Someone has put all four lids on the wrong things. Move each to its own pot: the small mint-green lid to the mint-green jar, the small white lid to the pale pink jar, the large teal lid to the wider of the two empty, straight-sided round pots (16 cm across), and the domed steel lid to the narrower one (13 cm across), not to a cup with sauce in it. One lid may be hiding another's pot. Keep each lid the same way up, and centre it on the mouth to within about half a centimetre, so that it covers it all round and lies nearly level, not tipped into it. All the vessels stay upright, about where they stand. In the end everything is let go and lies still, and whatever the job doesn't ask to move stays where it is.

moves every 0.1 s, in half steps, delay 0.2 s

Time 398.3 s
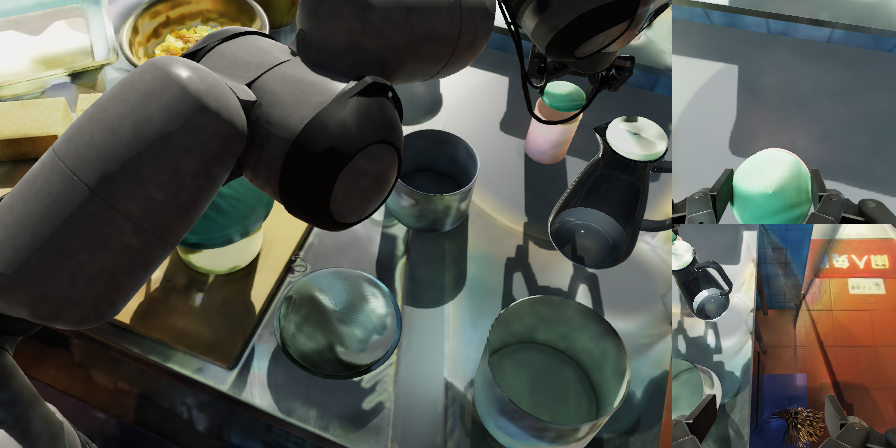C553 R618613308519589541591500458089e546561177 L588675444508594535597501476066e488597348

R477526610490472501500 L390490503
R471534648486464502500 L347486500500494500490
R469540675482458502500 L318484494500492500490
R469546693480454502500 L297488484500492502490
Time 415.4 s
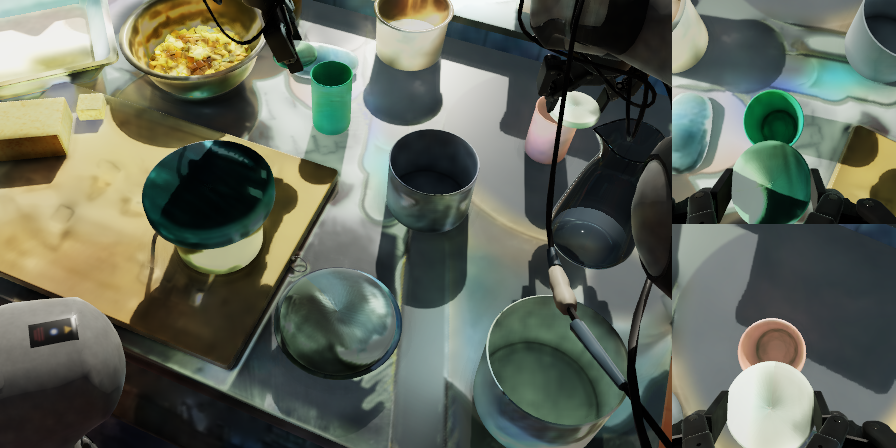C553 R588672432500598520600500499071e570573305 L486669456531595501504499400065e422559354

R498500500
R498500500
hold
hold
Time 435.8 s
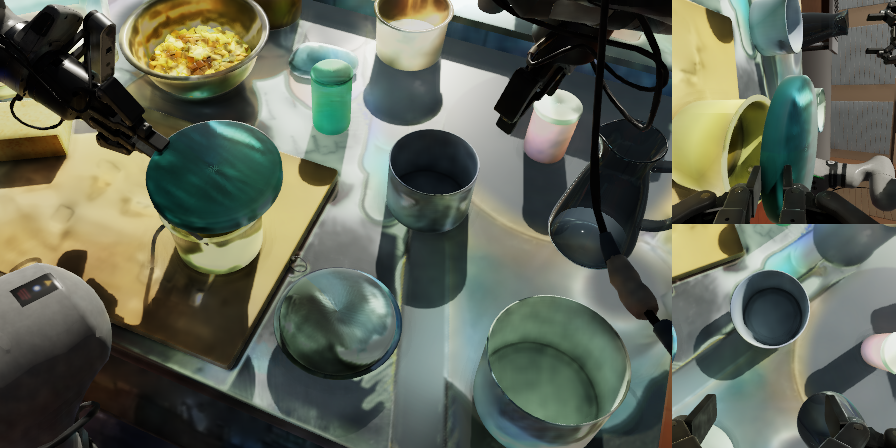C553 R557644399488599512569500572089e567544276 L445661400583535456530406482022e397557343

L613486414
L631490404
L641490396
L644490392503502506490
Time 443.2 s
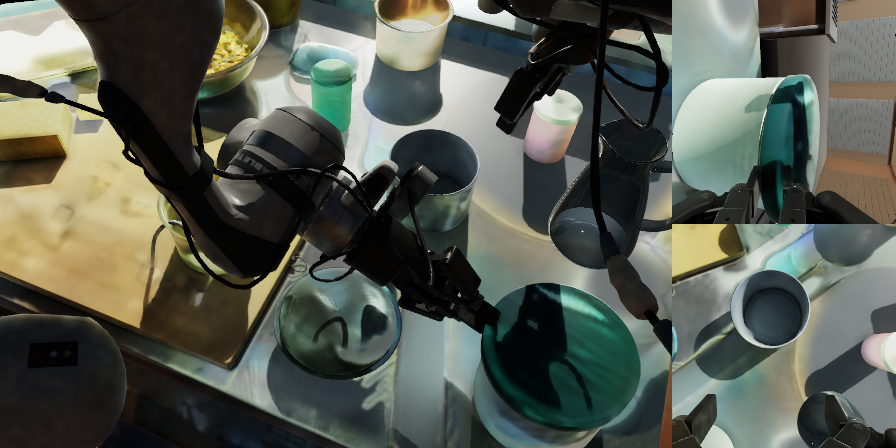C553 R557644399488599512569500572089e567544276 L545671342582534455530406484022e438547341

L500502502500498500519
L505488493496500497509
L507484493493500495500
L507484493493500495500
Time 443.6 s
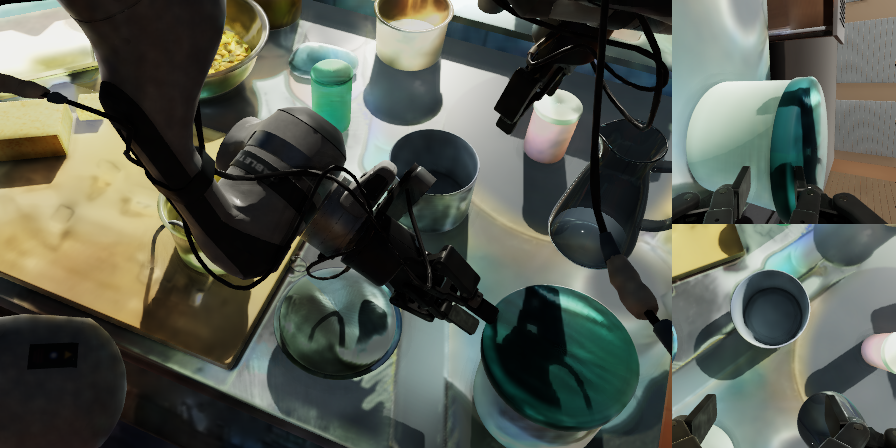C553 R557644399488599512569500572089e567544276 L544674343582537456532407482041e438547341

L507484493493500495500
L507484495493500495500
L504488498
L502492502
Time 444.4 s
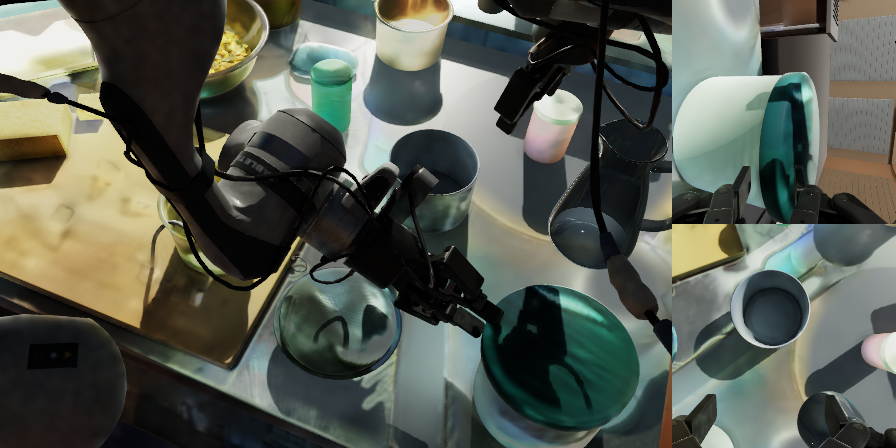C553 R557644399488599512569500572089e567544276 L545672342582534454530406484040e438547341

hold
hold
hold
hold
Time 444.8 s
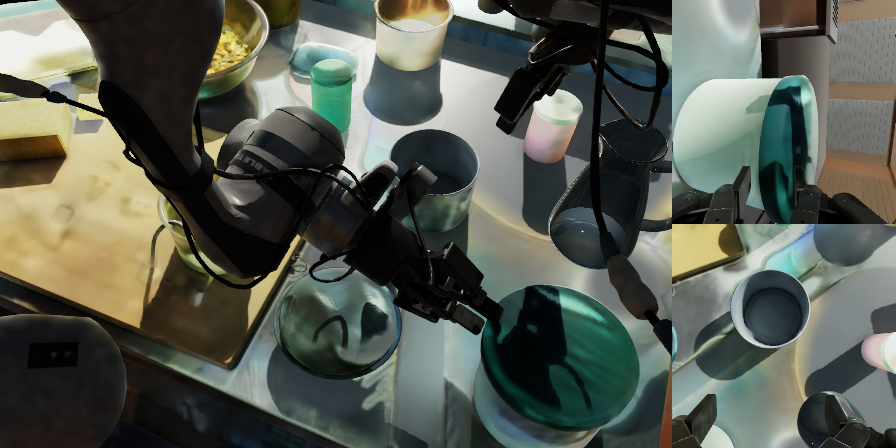C553 R557644399488599512569500572089e567544276 L545672343583534455530406485040e437547341

hold
L486500500
L472500501
L464496486
L460494467
L458488433
L459480406506504503500
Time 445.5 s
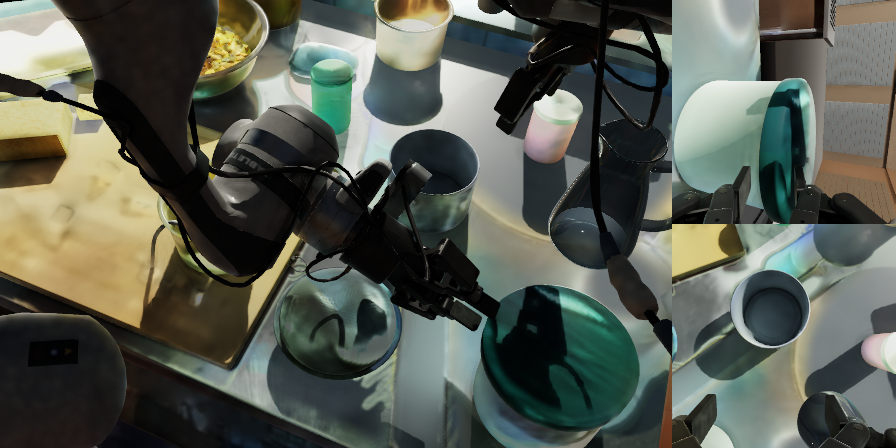C553 R557644399488599512569500572089e567544276 L544671343584532455529405487040e437547340

L470478385509502505500
L477480374511500507500
L497490375513500507500
L512500384513500508500
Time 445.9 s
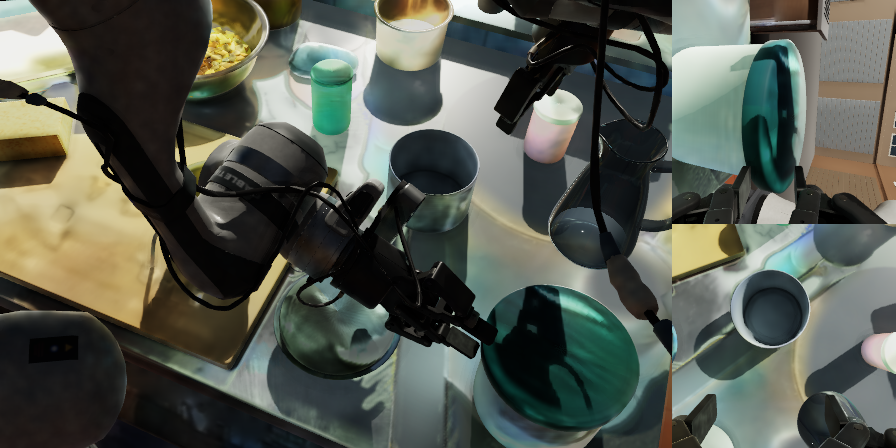C553 R557644399488599512569500572089e567544276 L542667331584529453527404490040e438543334

L529508406513502507500
L541508423513502505500
L544512446513500505500
L546516460511498505500
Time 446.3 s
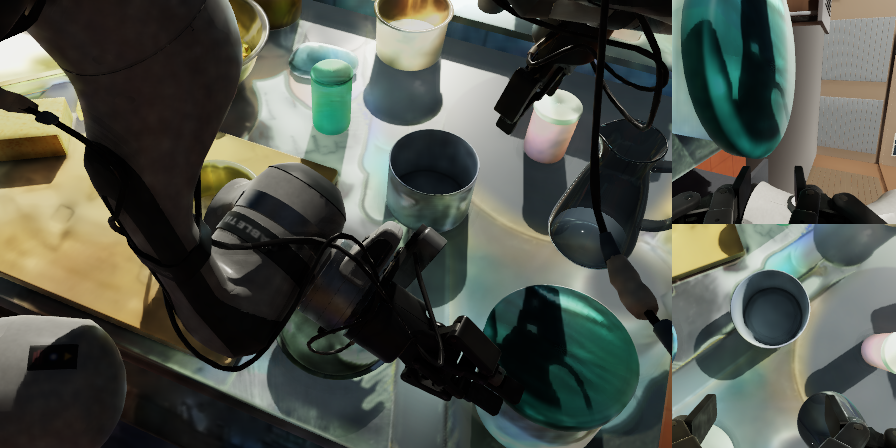C553 R557644399488599512569500572089e567544276 L546665314583530453528405489040e444538321

L540516481511498505500
L536516494509500505500
L525516503506500503500
L517516510506498503500
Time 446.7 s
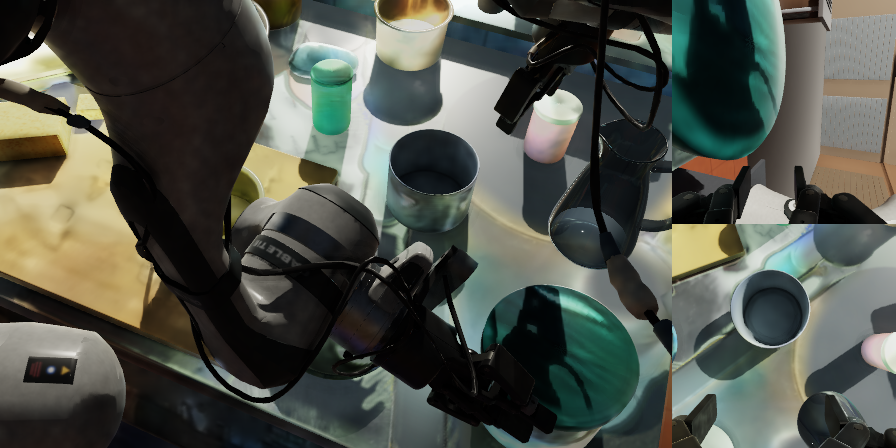C553 R557644399488599512569500572089e567544276 L552665308583532454529405487040e446538319

L509518511506498503500
L505518511506500503500
L503518508506500503500
L500518504506502503500
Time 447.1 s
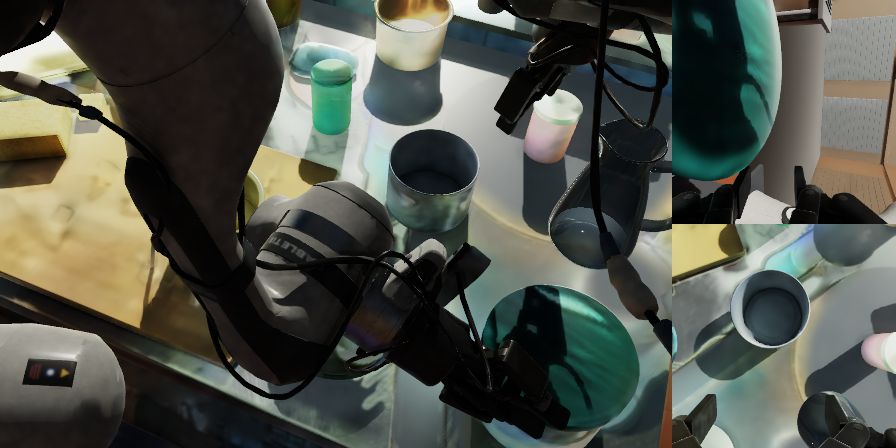C553 R557644399488599512569500572089e567544276 L555665309583531454529405487040e447539322

L498518498506502503500
L496518497509502505500
L496520497509502505500
L496518497509502505500
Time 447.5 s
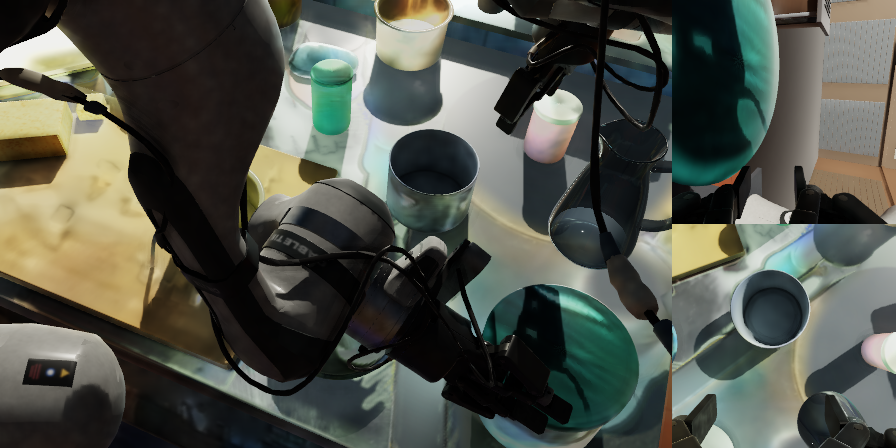C553 R557644399488599512569500572089e567544276 L556664310584531455528405488040e447540323

L498514496506502503500
L500508500
L500504502
hold
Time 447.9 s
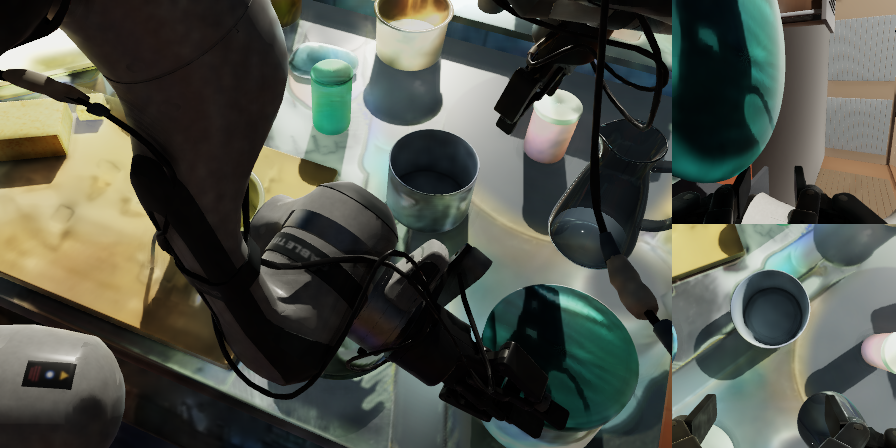C553 R557644399488599512569500572089e567544276 L555666310583534455530406485040e447540323

hold
hold
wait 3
R500500498500500500460 L495492491
R500500498500500500460 L488486481
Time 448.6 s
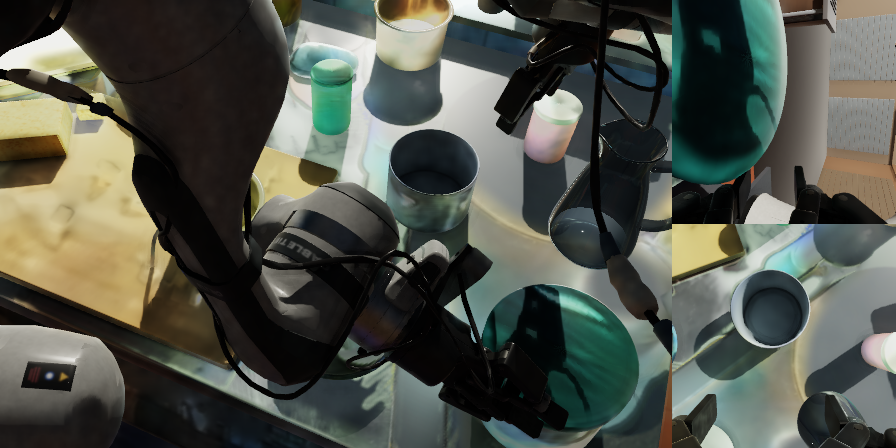C553 R557644399488599512569500572089e567544276 L556667310582534455530406484040e447540324

R500500498500500500460 L480468482
R500500498500500500460 L470452485
R500500498500500500469 L452440502504504502500
R500500498500500500479 L437436516511508505500
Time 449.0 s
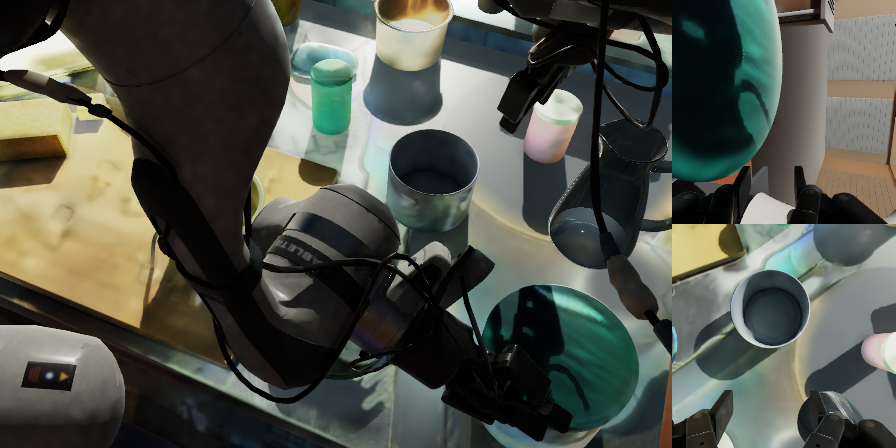C553 R557644399488599512569500572062e567544276 L556665309583533455529405485040e447539320

R500500498500500500488 L423454529521516508500
L412472535527524511500
L407492543534532512500
L405504550534538512500
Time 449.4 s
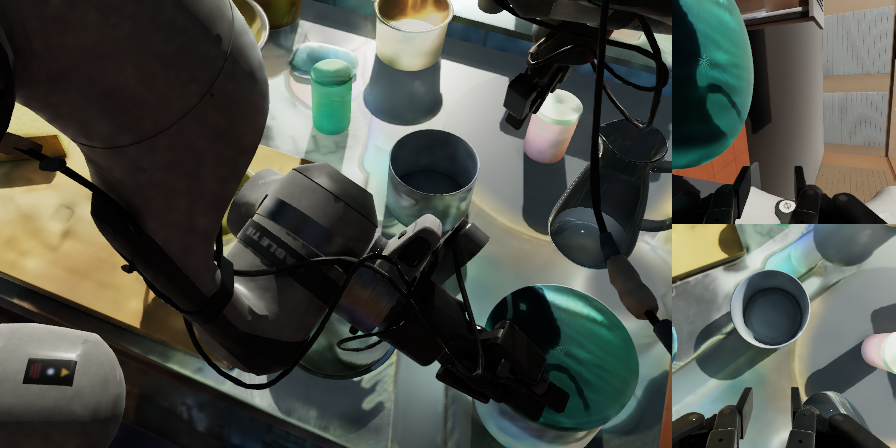C553 R557644399488599512569500572036e567544276 L552656311582533453526406479040e447535300

L397510561539546509500
L396510571545554507500
L393508579549560504500
L391508582553562506500
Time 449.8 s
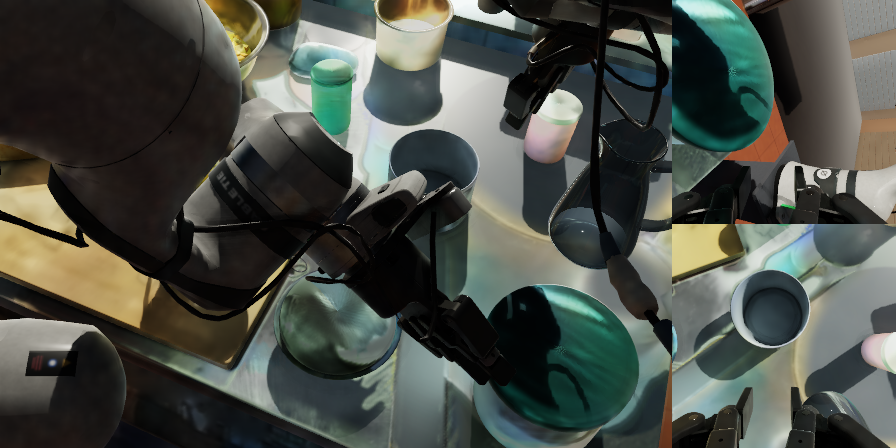C553 R557644399488599512569500572035e567544276 L539657320570548447524415454040e447535289

L391508582553564506500
L391510580553564506500
L387512580555564507500
L385514582558564509500
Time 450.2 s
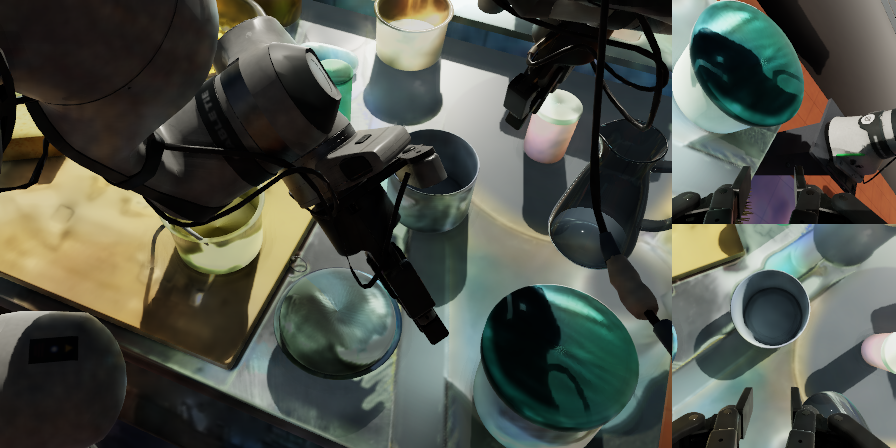C553 R557644399488599512569500572035e567544276 L525659334553565445507432427040e447535292

R492504483 L383516587559564509500
R482510468 L382518589560562511500
R466518436500498500500 L382516589560562511500
R453524413 L381516587558560511500
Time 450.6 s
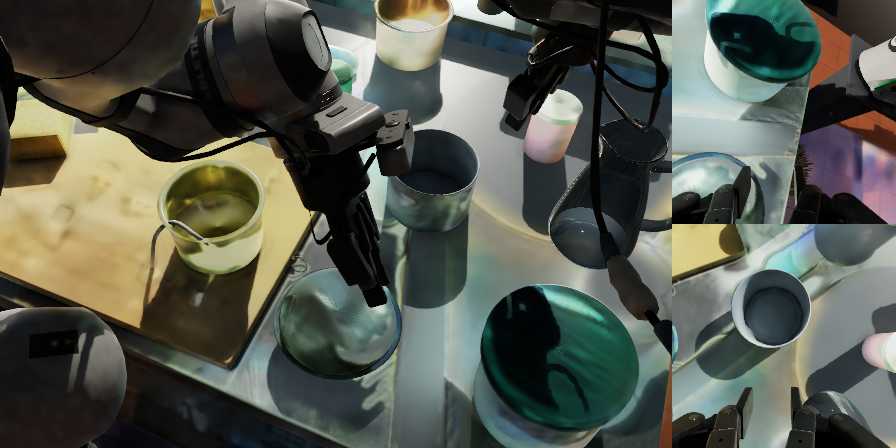C553 R557644398488599511569501572035e567544275 L511661347536580453481457412040e447535290

R438532385504498500500 L387516578554554512500
R427538364506498499500 L390518570550550512500
R421540346506496499500 L394528557544544513500
R420540338508498499500 L401534550540540513500
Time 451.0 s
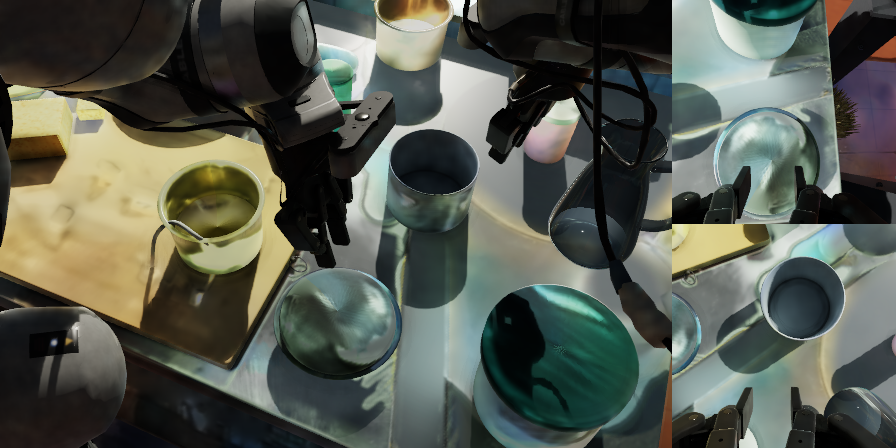C553 R550649386487599508568503573035e566540269 L499662361524592470455483412040e447535286

R424538338508498499500 L415558534532532512500
R427536342508498501500 L428578523525524511500
R432532357508500501500 L444592507513516510500
R438528372508500503500 L461598495505510509500
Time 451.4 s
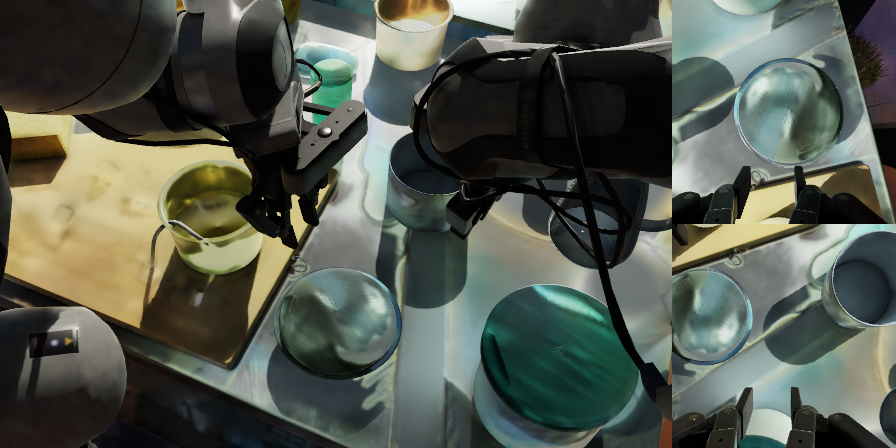C553 R537656363488599507566502575035e565536255 L489666370518597485440499420040e448536284

R443536396508500503500 L475584491499506508500
R446544416509500505500 L481570492497502506500
R452566449509502505500 L483546494
R457582477507502505500 L483530494
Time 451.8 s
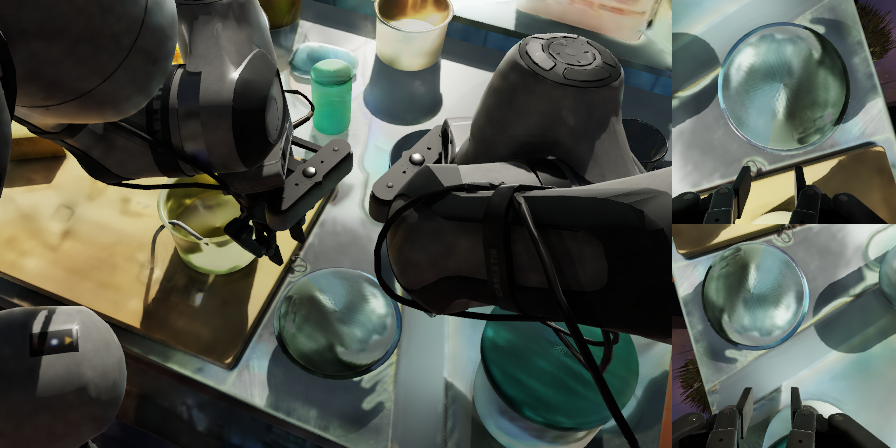C553 R528663343489599507564502577035e564533244 L485678371515598490435502424040e446535292

R464588504506504503500 L483516494
R466590522504504503500 L483510496499498506500
R470576532 L481508496501498506500
R474562533 L481506496501498506500
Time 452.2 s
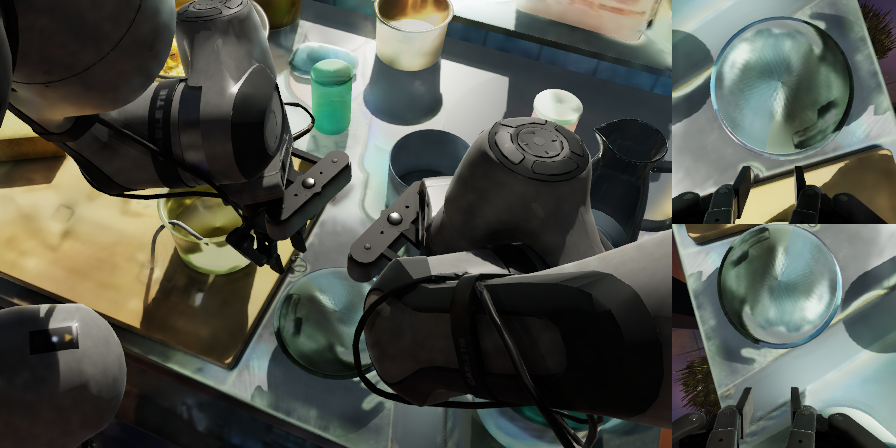C553 R523674336488599509564500577035e563534245 L485681371516598489435502424040e445534299

R476536533 L483506496501498506500
R478516533 L485506496
R480504531 L489504495
R481498528504500503500 L494502497
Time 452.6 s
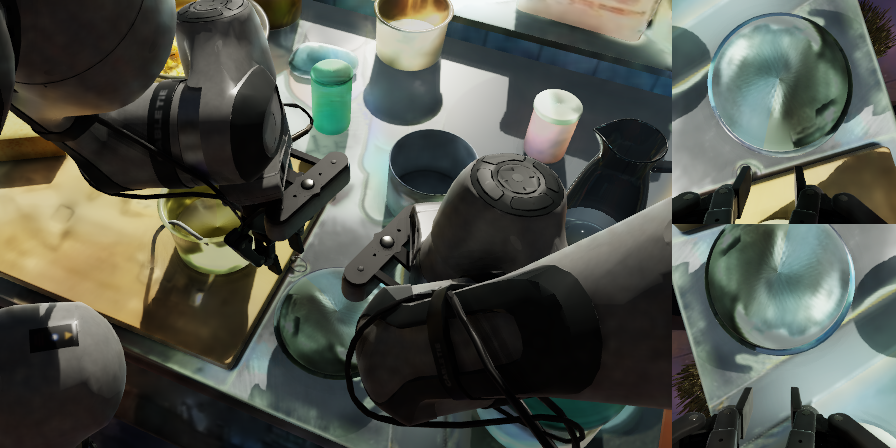C553 R522683336488599509565501576035e560536254 L484682371514598489435501424040e445534299

R481498526 L496500498
R483500524
R484502520
R490504513
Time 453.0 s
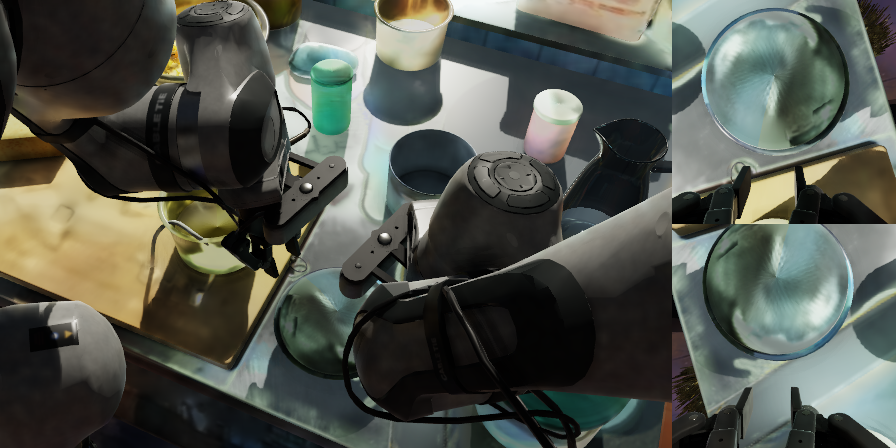C553 R521682338488599510565501576035e560536256 L483683370513598489436500424040e445534299

R495504507
R498502504
hold
hold
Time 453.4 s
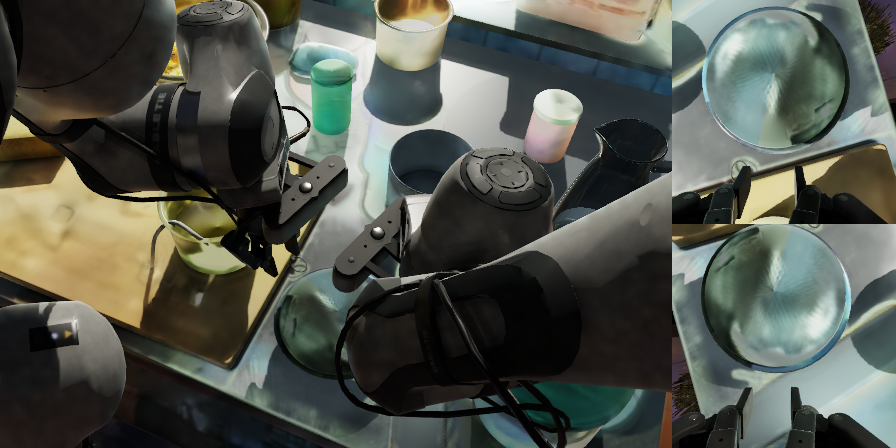C553 R519683340487599510565501576035e559537257 L483682370513599489436500423040e445534298

R504498500
R504498498
R504498498
R504498498
R504498498
R504498498
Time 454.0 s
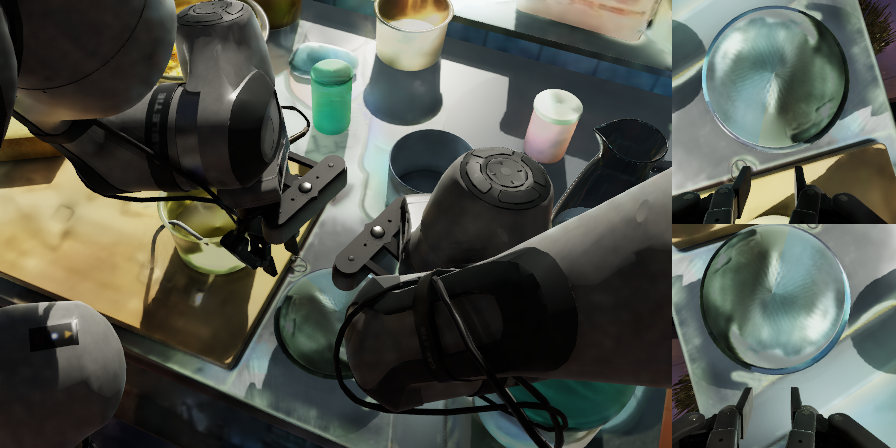C553 R519683340487599510565501576035e559537258 L483682371513599489436500423040e445534298

R502498498
R498512498 L504514498
R494526501 L506528497
R490538501 L508544499
R490550503 L510556501
R492550503 L512556501
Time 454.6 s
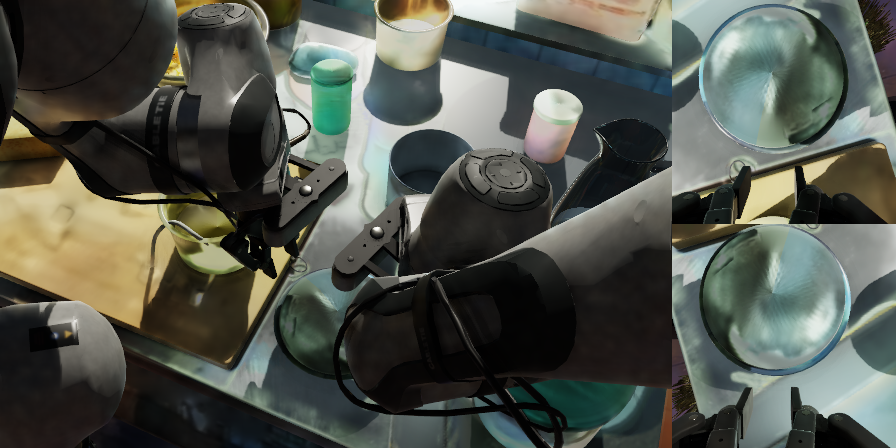C553 R519684340487599511565501576035e559537259 L483684370512599490435500424040e445534300

R495546505 L512552503495498495500
R495538507 L512544503495498495500
R495530509 L513538505497498494500
R491520511 L513528505497496494500
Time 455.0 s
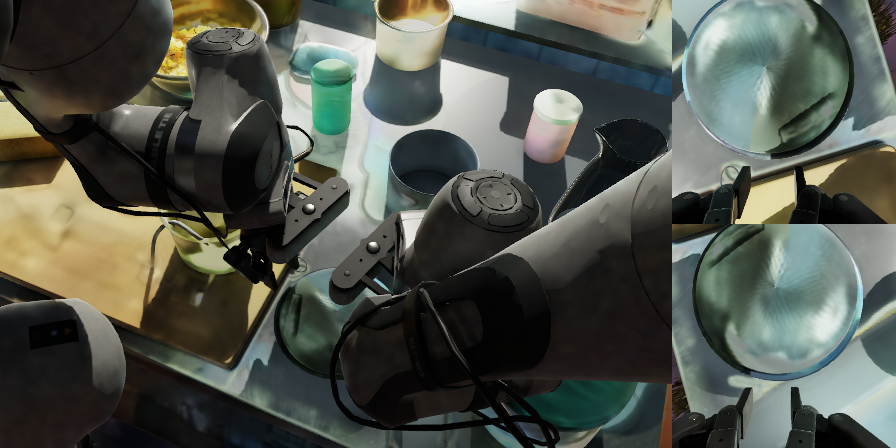C553 R518690340487599511565501576035e558539264 L483690369510599490435499424040e442535309

R489514511 L513520505497496494500
R490510513 L510514503497496494500
R490508513 L511510505
R492506513 L509506505
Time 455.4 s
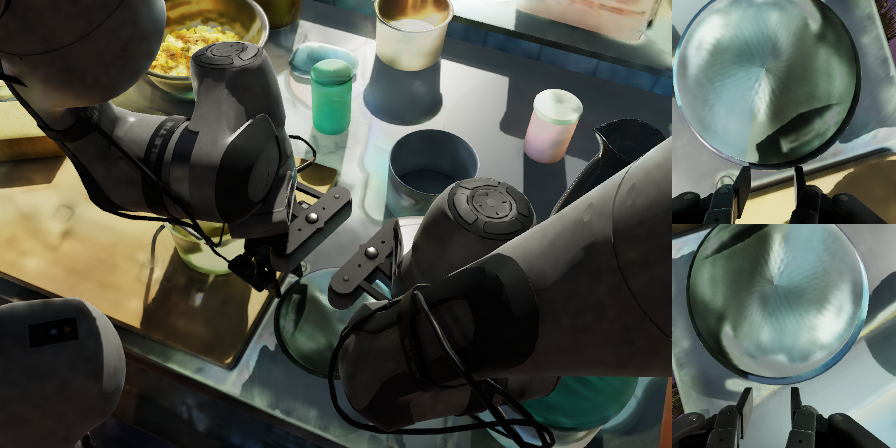C553 R518692340487599510565501576035e557540266 L484693369511599489435499424040e439536315

R491508511 L511506505
R493508511 L509504505
R495508509 L509504505
R495508507 L509504505
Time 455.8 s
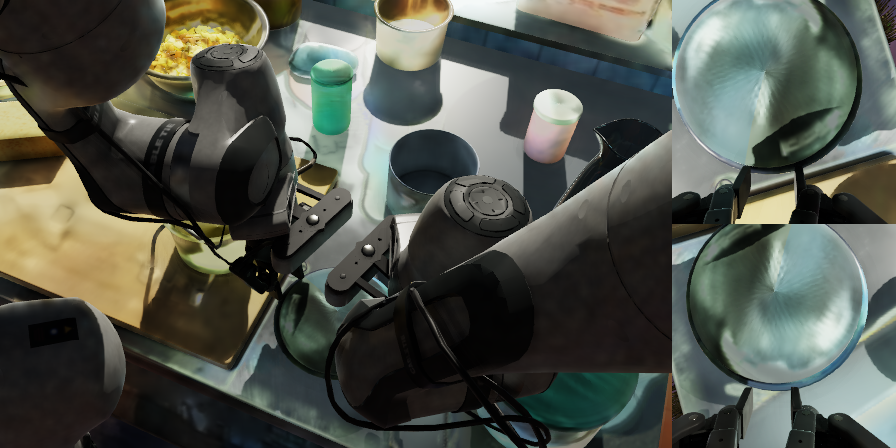C553 R517692341486598511565501576035e557540267 L484694368512599489435499424040e439536316

R497508506 L509504505
R497508506 L509504505
R497508504 L509504505
R498506504 L506504503
R498504502 L504504503
